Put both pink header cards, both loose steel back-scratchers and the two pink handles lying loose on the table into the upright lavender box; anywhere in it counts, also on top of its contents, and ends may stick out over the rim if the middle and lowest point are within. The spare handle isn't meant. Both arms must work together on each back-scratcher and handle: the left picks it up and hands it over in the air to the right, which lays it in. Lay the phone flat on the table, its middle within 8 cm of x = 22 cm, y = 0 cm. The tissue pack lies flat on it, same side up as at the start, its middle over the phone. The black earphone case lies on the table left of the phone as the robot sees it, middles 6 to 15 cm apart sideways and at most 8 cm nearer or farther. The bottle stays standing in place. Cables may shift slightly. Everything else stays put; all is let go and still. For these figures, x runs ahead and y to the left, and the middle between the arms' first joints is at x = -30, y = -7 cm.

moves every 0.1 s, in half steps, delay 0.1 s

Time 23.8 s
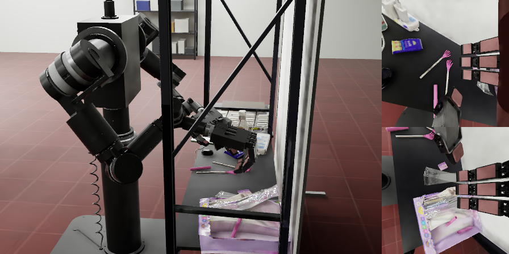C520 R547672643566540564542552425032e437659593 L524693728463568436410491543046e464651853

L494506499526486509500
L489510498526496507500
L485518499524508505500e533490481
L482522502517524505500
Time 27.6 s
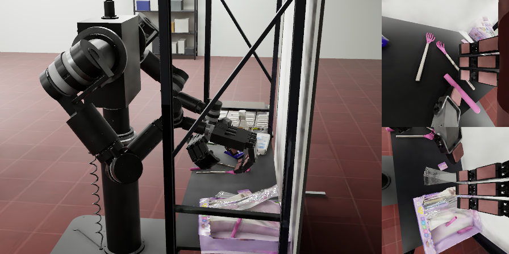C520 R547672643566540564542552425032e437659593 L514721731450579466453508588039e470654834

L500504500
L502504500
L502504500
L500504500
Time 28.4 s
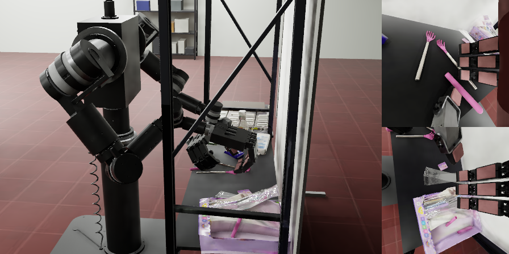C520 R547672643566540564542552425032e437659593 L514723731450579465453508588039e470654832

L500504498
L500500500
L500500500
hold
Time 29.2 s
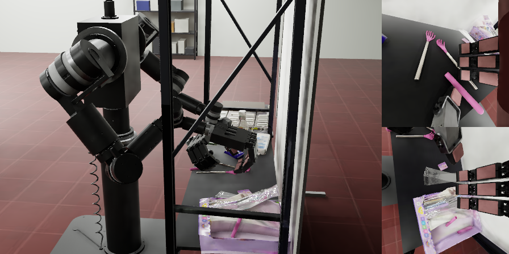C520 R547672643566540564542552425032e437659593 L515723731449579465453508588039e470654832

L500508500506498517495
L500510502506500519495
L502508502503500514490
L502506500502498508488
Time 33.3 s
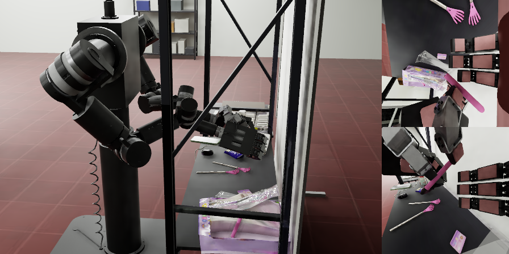C520 R566666690579470554544588485037e439652627 L556675700565477428449416482010e444656782

R506504542e532482508 L502496498
R504502520
R501500506
hold
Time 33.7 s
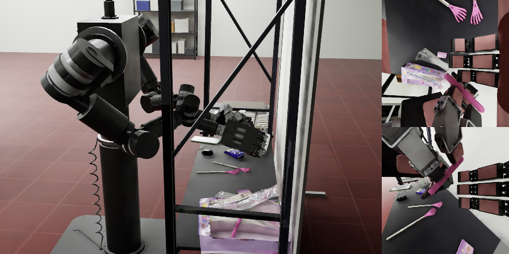C520 R567667697579470554544588485037e444648630 L557675700567477429451415481010e447655782

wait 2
R499498504
R498498509
R498498509
R499498506e515498491
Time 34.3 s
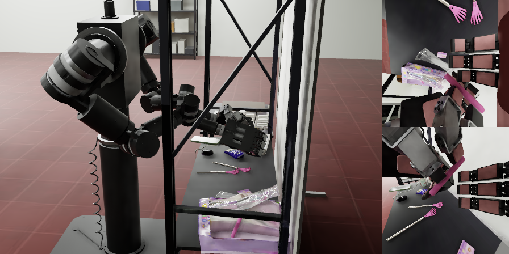C520 R566667698579470554544588485037e444648630 L557675700567477429451415481010e447655782

R498498502500500500493e517498484
R502498500500500498493
R502500500500500498483
R500502500500500500481
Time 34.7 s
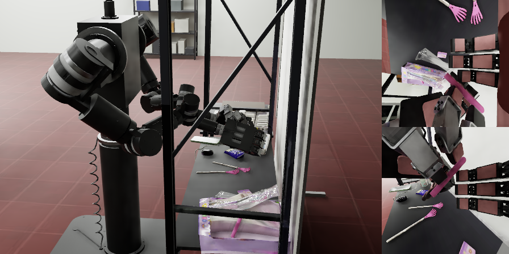C520 R566666699579469554545588485020e446648629 L556675700567477429451415482010e447655782

hold
Re509500492
Re509500492
hold
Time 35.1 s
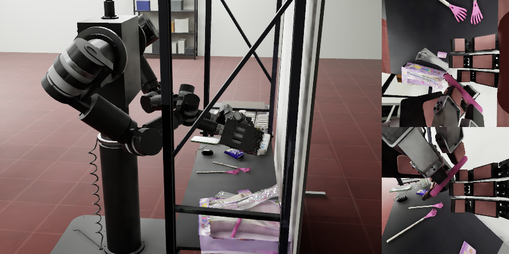C520 R566667699579470554545588485011e447647628 L556675700566477429451415482010e447655782

hold
hold
hold
L500500500500500500513
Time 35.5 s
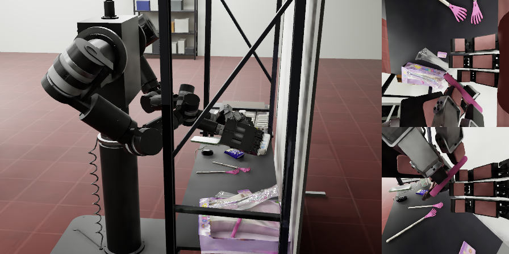C520 R566667699579469554545588485011e447647628 L556674700567477429451415482010e447655782

L500500500500500500513
L500500502500500500516
L500500502500500500513e516502511
R499498496e515500483 L500490529500500500506e511512536
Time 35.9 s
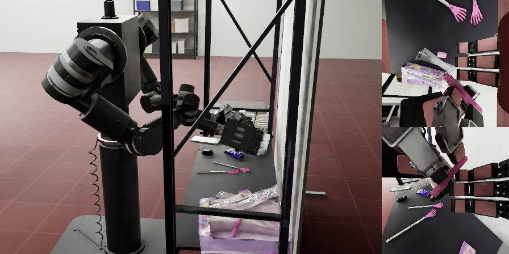C520 R566667699579469554545588485011e447648627 L556675700567477429451415482034e447656783

R498496492e516502478 L500478559
R495492454496500501500 L473494558505510497513
R488492419 L450510545511520494512
R482510391487508507500 L420532526518534490523
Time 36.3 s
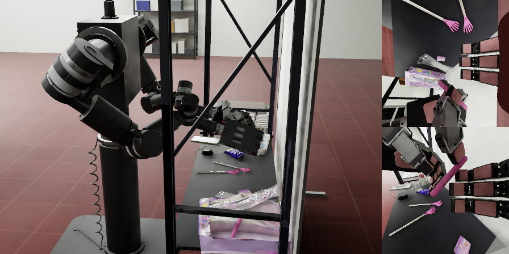C520 R565665692579471554544588484011e448650621 L553672710562478425448417481047e445660795

R476526380476514513500 L396546511524544487520
R474532379470516514500 L389552506528546486514
R473538377469516517500 L389554504528546486507
R473540377469516517500 L389554504526546487500
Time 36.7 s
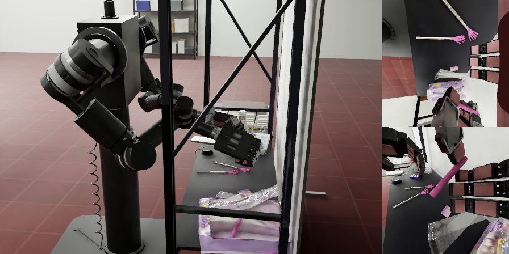C520 R560671667586489550533587463011e443655610 L532681712532489406434426486075e440664817

R475538375469516517500 L389554506528546486500
R473538375467516517500 L389552506528546486500
R473538375466516515500 L389550506526546487500
R473538377469516517500 L393552505526544489500e505488556
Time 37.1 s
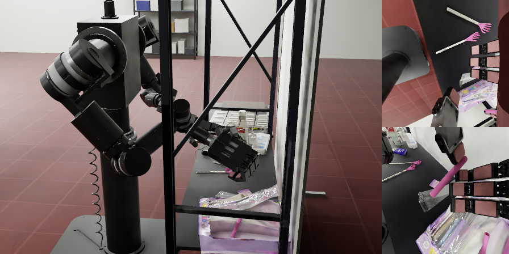C520 R554679640591512539516577439011e441657602 L508691712497508400423437497076e440663835

R473540375469518517500 L397554504526542489500e504490542
R476540378468516515500 L421560504517528494500
R474542381469516517500 L448566504510516498500
R480546402474512513500 L468558504504506499500e445508493
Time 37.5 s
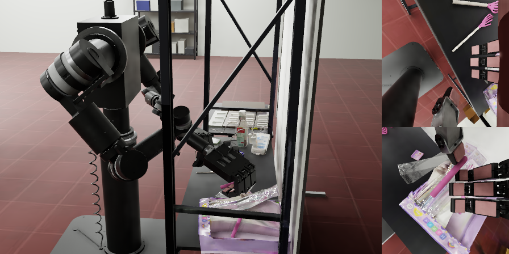C520 R548688613592531523499561421011e439658595 L490703712474524407418443508076e440662842

R485550425481508508500 L483544506e436510486
R490558451491504504500e482506493 L489526504
R494564471 L492508502
R495548485 L496502501
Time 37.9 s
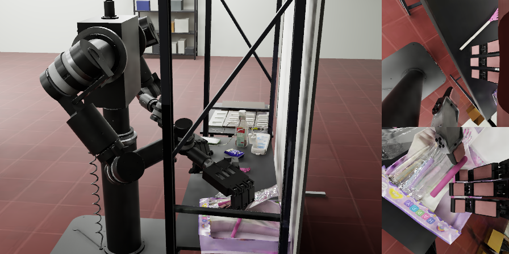C520 R546699599592538514492552415011e437659591 L487710713473525407418444509076e431663840

R496526491 L496504503
R499510496498502502516 L496504503e485500497
R500502498498502502516 L496504503e485502497
R500476508500500500511
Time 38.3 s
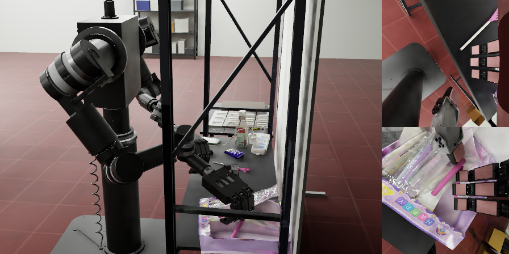C520 R545705597591539513491551415024e436659591 L487710713472525407418443509076e430663840

R496456513500500500506
R496432529502496498500
R496414542502492498500
R499424566500478500500
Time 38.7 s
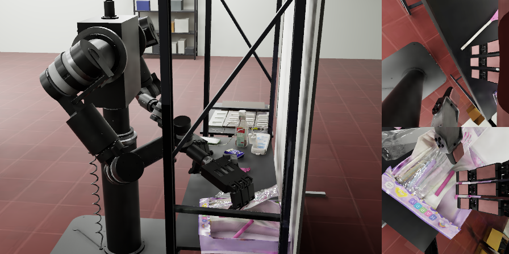C520 R544693602591539515493551414033e437659592 L487710713472525407418443509076e430663840

R504436589500466500500
R507446605502456500500 Le487502495
R508452613502450500500 Le487502495
R508456609500452500500
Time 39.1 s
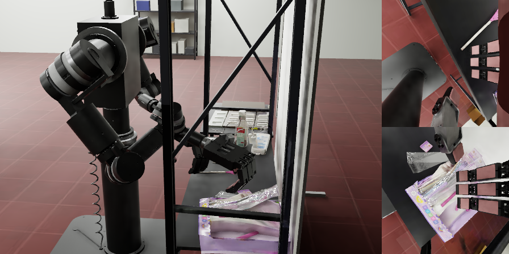C520 R545680622583539540517551416033e438659590 L487710713472525407418443509076e428663840

R509458606500454500500
R507468576500466500500
R505480546500478500500
R502490522500490500500e501500504
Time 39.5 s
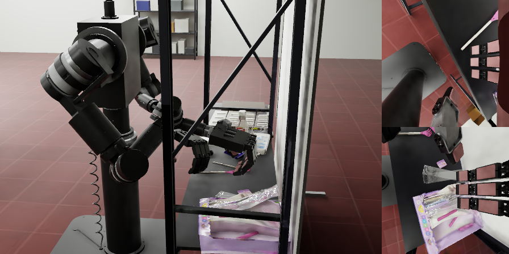C520 R546673641567540563540551424033e442657588 L487710713472525407418443509076e428663840

R501496504e494502509
hold
hold
hold
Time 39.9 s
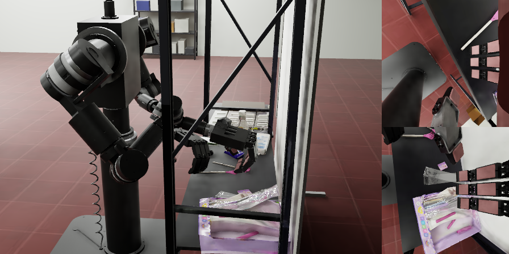C520 R547672643566540564542551425033e442657588 L487710713472525407418443509076e428663840

L500502498
L500504498
hold
L500504500
L500506500
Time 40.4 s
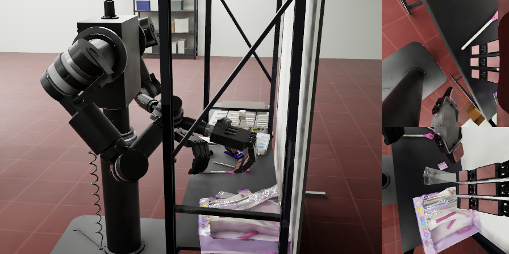C520 R547672643566540564542551425033e442657588 L487711713472525407418443509076e427663839

L500506500
L500504500502502500500
L500504500
L502504500e493500495
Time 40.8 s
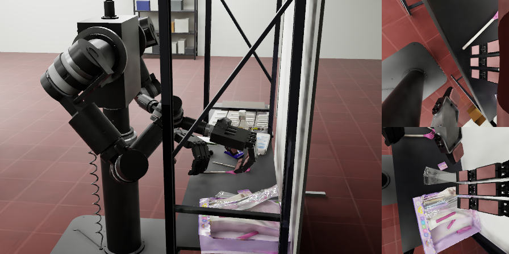C520 R547672643566540564542551425033e442657588 L486712713472526408418443509076e427663839

L500504500
L498504498
L500506500
L500506500
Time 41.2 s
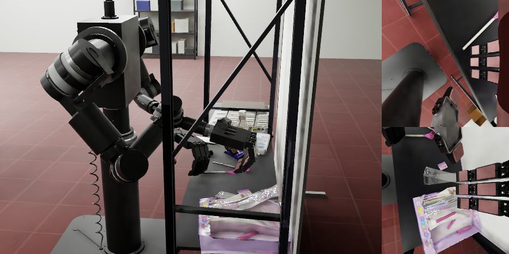C520 R547672643566540564542551425033e442657588 L486713713472526408418443509076e426663838

L500504500
L500504500
hold
L500504500
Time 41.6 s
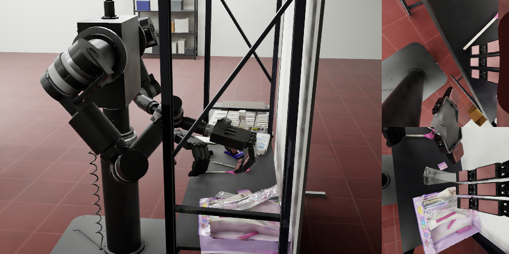C520 R547672643566540564542551425033e442657588 L487714713472526408418443509076e426663838

L500506500
L500506500
L500500500
L500500500
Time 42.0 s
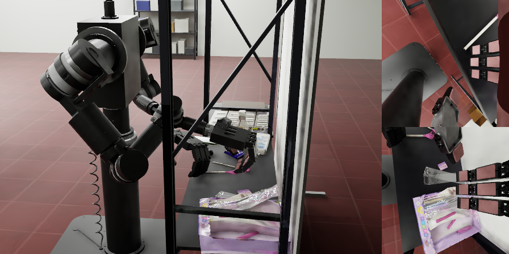C520 R547672643566540564542551425033e442657588 L486714713472526408418443509076e425664837

hold
hold
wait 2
L500500520500496500500
L500498541500494500500
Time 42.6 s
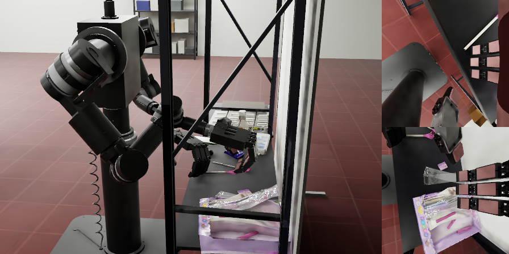C520 R547672643566540564542551425033e442657588 L487714714472526407418443509076e424663838

L502500553500492500500
L508500558500490500500
L513502556500488500500
L521502555500488500500
